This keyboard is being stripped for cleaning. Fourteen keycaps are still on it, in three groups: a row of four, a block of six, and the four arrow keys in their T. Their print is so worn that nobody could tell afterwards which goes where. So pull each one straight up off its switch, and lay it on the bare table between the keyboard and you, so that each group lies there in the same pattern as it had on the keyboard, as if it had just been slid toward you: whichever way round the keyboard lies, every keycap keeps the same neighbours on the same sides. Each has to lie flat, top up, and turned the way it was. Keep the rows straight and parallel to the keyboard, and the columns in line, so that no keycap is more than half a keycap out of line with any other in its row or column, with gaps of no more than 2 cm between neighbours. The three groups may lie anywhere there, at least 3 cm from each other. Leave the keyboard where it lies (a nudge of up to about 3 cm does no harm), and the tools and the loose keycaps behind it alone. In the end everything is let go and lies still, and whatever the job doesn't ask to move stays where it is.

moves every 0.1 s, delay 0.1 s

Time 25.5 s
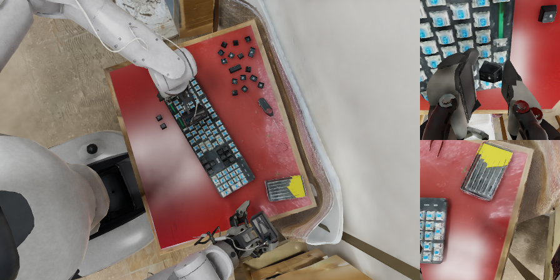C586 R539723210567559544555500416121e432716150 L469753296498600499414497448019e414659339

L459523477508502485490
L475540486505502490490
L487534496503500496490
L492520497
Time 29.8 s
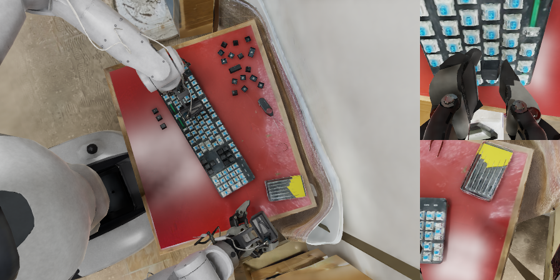C586 R539723210567559544555500416121e432716150 L476753304506600503414507449015e410658341

hold
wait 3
L484500494
L468500487499500501490
L453504481498502503490
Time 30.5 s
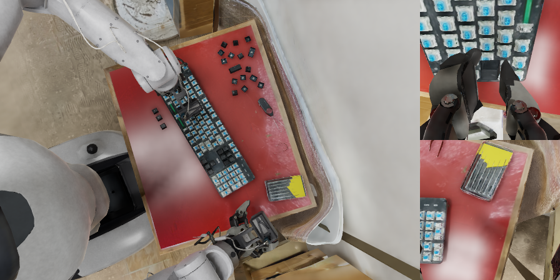C586 R539723210567559544555500416121e432716150 L472753303506600503415507448015e407658341

L448507479498502504490
L461523484498501504490
L477538491499501503490
L490531497
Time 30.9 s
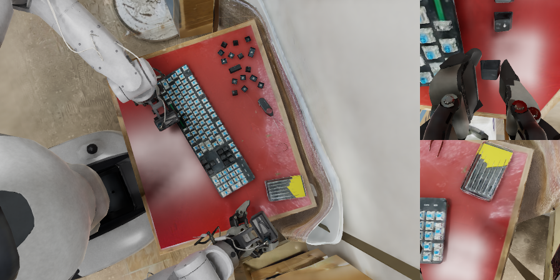C586 R539723210567559544555500416121e432716150 L455761296502600501414502450015e401660343

L495519498e499513496
L501508499500500500514e498509498
L499504498499500500508
L501501499499500500505
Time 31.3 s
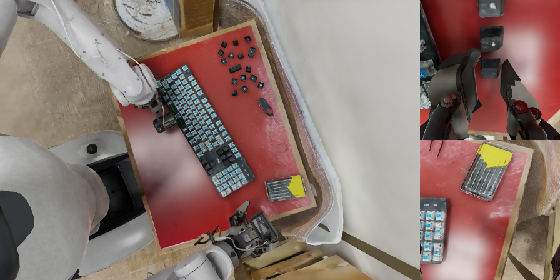C586 R539723210567559544555500416121e432716150 L454766296501600500414501450020e401664342

hold
hold
hold
hold
R494503506497495501460 L500488499
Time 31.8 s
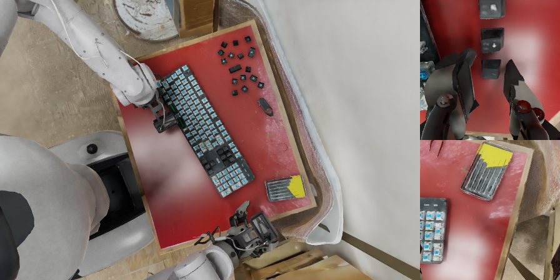C586 R539723210567559544555500416121e433716150 L454766296501600500414501450023e400663342

R488507513493490502460 L500476499
R482510521488483503460 L502471501499496496500
R479513526485477504460 L503473501498492492500
R478512527484476504460 L504468503496485488500
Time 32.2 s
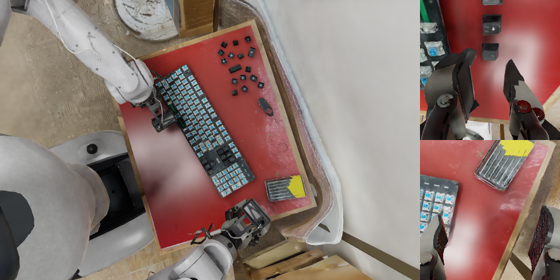C586 R533727216556568548570493429071e437715148 L454758295504600499416503446023e397660344

R479512526483476504460 L508462505494481485500
R479512527483476504472e545490496 L514462510493480484500
R479512527484476504485e548486498 L519465513493480483500
R480512524483476504495 L524469518494479483500
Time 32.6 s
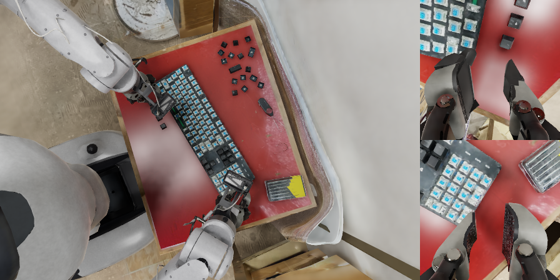C586 R521734229530584545592485465020e456710147 L460741299530595494439514422023e382653346

R480512525483476504500 L525473519494479484500
R483514523482476502500e572454499 L526477520494480485500
R485515520482476502500e565453513 L527478520493480485500
R486517519482476502500 L528479521493480484500
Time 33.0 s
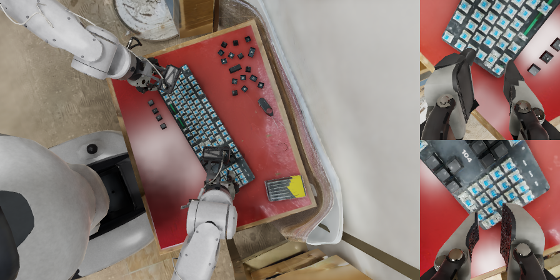C586 R510741240509595531599490502019e478698150 L472730307553585497469516406023e374649346

R488519520483476502500 L528479522494480484500
R488524518483476504500e529470543 L527480521494479485500
R492527513483476504500e522472546 L527479520493479485500
R500521506487481502500 L527480518493480484500e503512499
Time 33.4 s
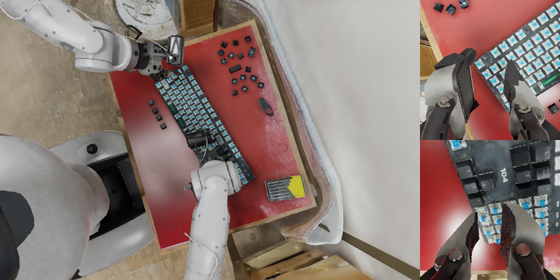C586 R505750246497599511594499534019e491687162 L482722316569572508499512401023e372649346

R502514503490486501500 L527480518494481484500e506516499
R501507501495493500500 L519487512494485488500
R500502502e509484506 L513491508496489491500
Re508485502 L506497504498494496500
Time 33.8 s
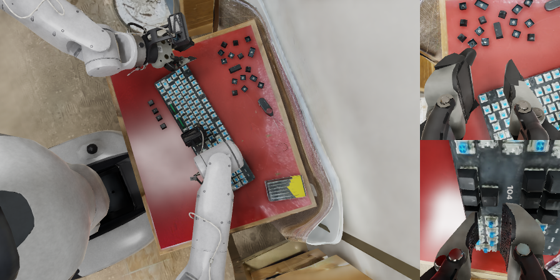C586 R504755248493600499587506549019e494682171 L492714323579557522527500404023e375654346

R505498498
R502499499
hold
hold
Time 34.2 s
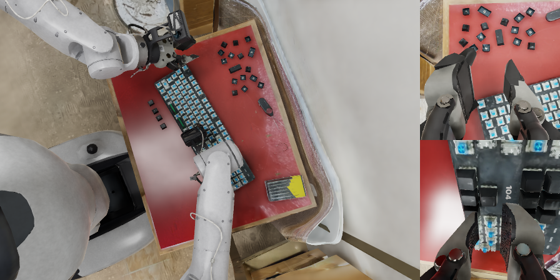C586 R505755247495600498587505549019e495680172 L493714323579557523528499404023e375655346

hold
R498507502
R497513505
R496513504e502493508
R496510501e505488507
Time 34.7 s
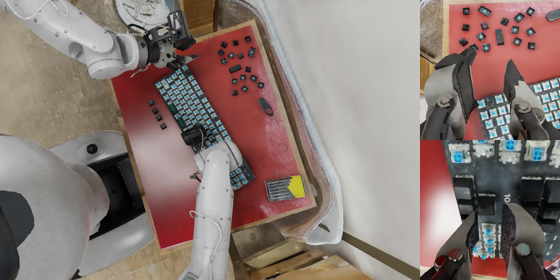C586 R503759249494600499587506549019e495679173 L493714323579557523529499404023e375655346

R502504499
R502501499
hold
hold
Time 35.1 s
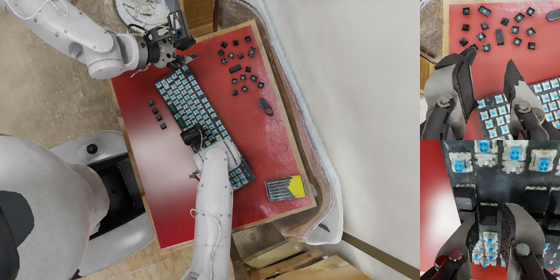C586 R504760248495600499587505549019e496677174 L493714323579557523529499404023e375655346

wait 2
R500500500500499500487
R500500500500499501487
R500500501500500500493
R501500501500500500493
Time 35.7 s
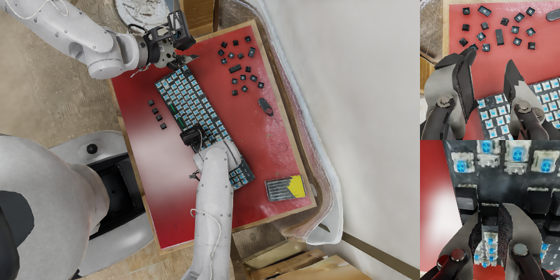C586 R504760248494600498587506550014e496677174 L493714323579557523529499404023e375655346

R500500500500500500493
R500495500
R501491500
R500482500
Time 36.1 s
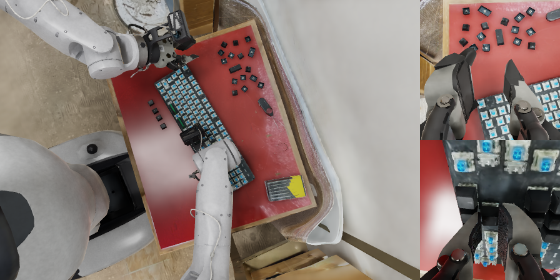C586 R504759248494600498587506550014e497676174 L493714323579557523529499404023e375655346

R500476500e511474499
R501484501e510477501
R506494498
R501500498
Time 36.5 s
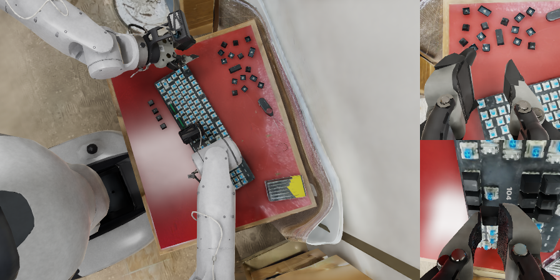C586 R504752249495600499587505550014e499670174 L493714323579557523529499404023e375655346

hold
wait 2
R487500501
R473500504
R458501508
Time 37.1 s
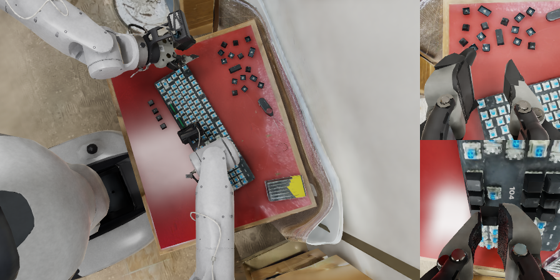C586 R500752249495600498587505549014e499670175 L493714323579557523529499404023e375655346

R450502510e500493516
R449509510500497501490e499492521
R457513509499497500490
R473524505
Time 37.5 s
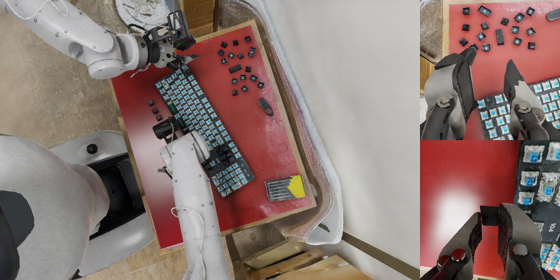C586 R481755253494600498587506549014e498670180 L493714323579557523529499404023e375655346

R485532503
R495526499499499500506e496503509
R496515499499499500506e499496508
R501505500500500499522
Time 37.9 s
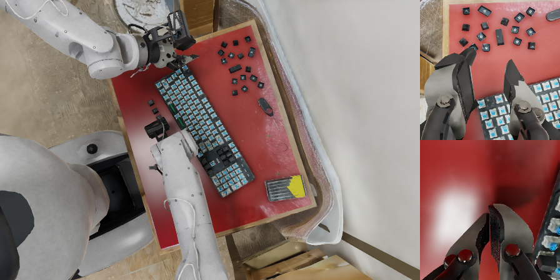C586 R477764254494600498586506551001e496673184 L493714323579557523529499404023e375655346

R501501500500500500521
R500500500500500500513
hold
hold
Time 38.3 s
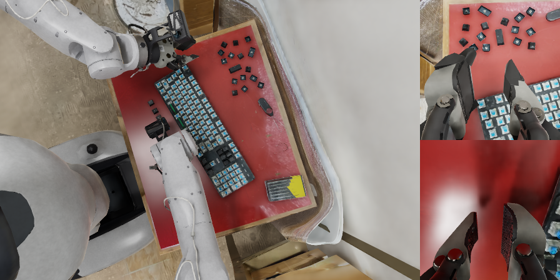C586 R477765254494600498586506550022e497671184 L493714323579557523529499404023e375655346

hold
R502484502501500499500
R503468504502500498500
R510471514503500497500
R516484520502500497500
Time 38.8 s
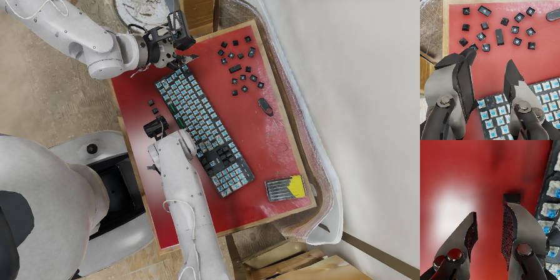C586 R479756255497600500586503550022e498668184 L493714323579557523529499404023e375655346

R511493514e500488512
R503497506e501490507
hold
hold
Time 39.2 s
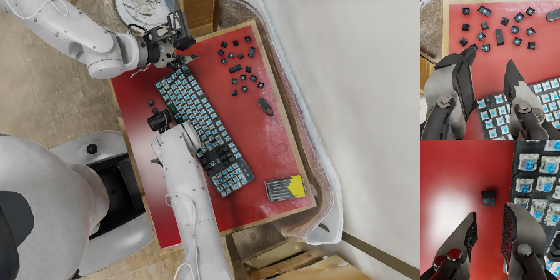C586 R482755259498600500586502550022e498665187 L493714323579557523529499404023e375655346

hold
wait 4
R500500500500491500506
R500500499500482500506
R502501498500470499500
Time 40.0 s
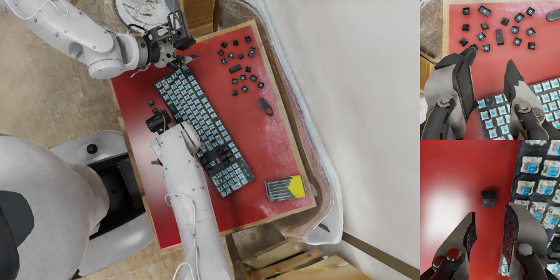C586 R482755259498600500581502558025e498664187 L493714323579557523529499404023e375655346

R502502497500461499500
R502503495500458500500
R502503495500458500500
R502504494500459499500
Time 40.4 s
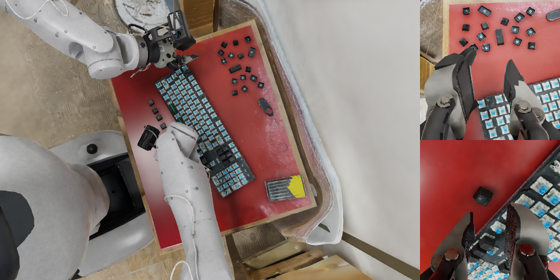C586 R482756258498600500529501596027e499660188 L493714323579557523529499404023e375655346

R501505495500460500500
R500507495499459501500e498457523
R506505494498454498500e495455527
R507506494498458497500e491461527
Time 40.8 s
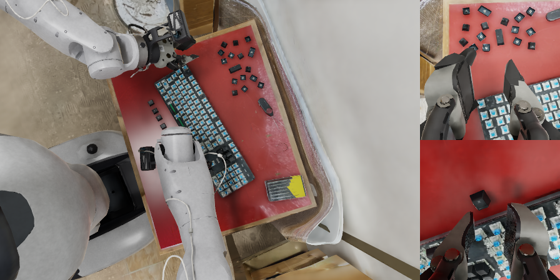C586 R481758258497600501478498598027e498652192 L493714323579557523529499404023e375655346

R506507493498465497500e489467526
R506508494498482497500
R504510497499496498500
R501511499
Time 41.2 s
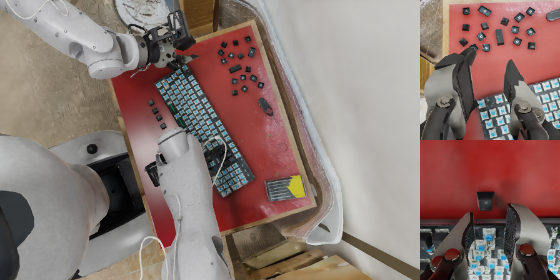C586 R482761257500600499450501586027e496644199 L493714323579557523529499404023e375655346

R499511499e493497513
R499508500e492493514
R503504499
R502502500499499499479
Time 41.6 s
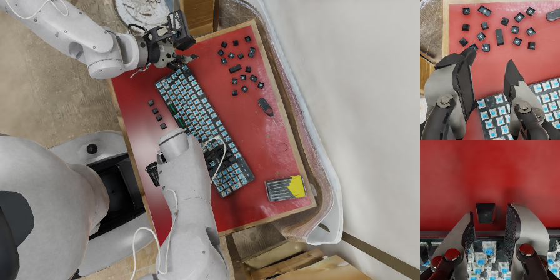C586 R482764257499600499450501586027e494644202 L493714323579557523529499404023e375655346

R500502500500499500479
R501501499500500500488
R501501498500500500494
R501501498500500500494
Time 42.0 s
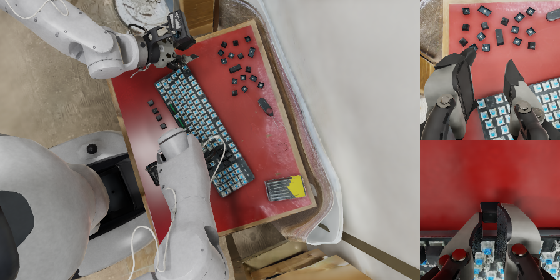C586 R482764257499600499449501586012e493644203 L493714323579557523529499404023e375655346

R501501498499500500495
R501497498
R501493498
R500494500
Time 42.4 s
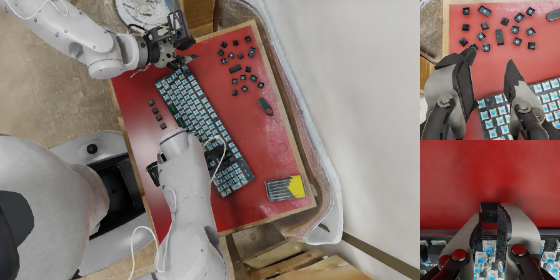C586 R482764256500600498449502586012e493643203 L493714323579557523529499404023e375655346

R500497501e498495502
Re498496503
hold
hold
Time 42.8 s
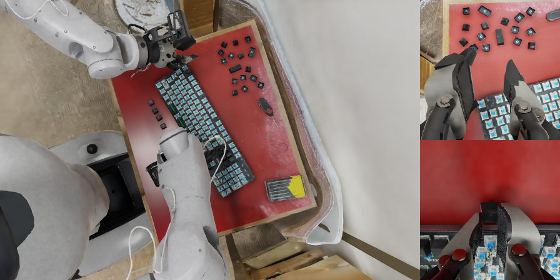C586 R482763256500600498449501586012e493641203 L493714323579557523529499404023e375655346

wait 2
R490500496
R482500493
R484502494
R492505496
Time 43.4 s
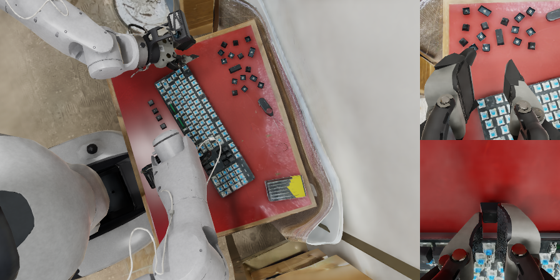C586 R478763255500600498449502586012e493641203 L493714323579557523529499404023e375655346

R497505498500500500514e496497506
R498503499500500500512e495495507
R501500500500500499508
hold
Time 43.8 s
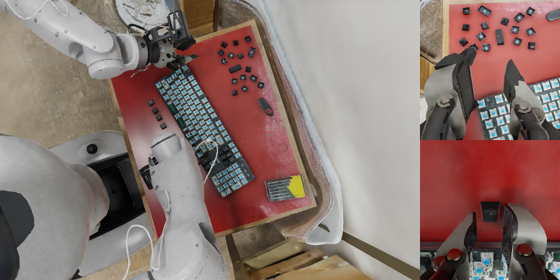C586 R477764254500600498449501586023e492641204 L493714323579557523529499404023e375655346

hold
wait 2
R501493499
R501486499
R502481501500509500500
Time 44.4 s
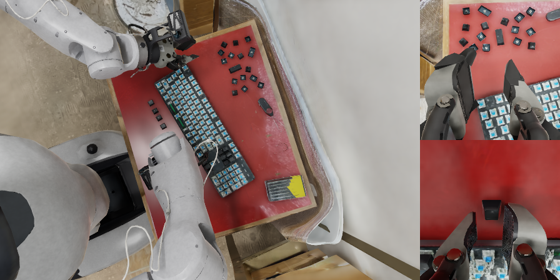C586 R477763254500600498449501586023e493640203 L493714323579557523529499404023e375655346

R502479501500517500500
R509482500501529500500e506490488
R515485499501538500500e506491488
R522491497501540499500
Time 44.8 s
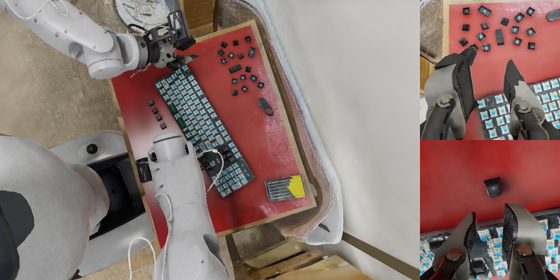C586 R480755253499600498488502599023e495636199 L493714323579557523529499404023e375655346

R523496498501540500500
R524499497500541500500
R523501497500541500500
R520503497500540500500
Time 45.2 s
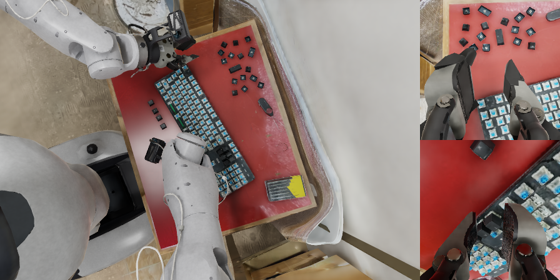C586 R490754252499600500547501588023e497637194 L493714323579557523529499404023e375655346

R518505497500541500500e508516485
R512505497501532500500e508517486
R507505498501523501500
R503503499500512501500
